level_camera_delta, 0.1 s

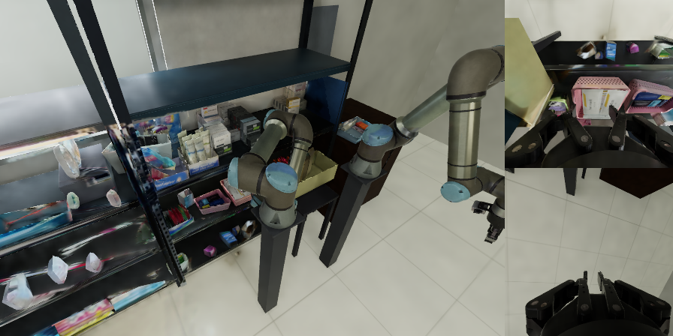R 973 831 569, 30 95 1, 69 -22 69, 24. L -7 1044 1066, -34 77 55, -86 -1 -52, 72. Camera 785, 1 64 77, 100 -1 0

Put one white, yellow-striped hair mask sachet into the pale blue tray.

R500500500500500500499 L496513507500500499494
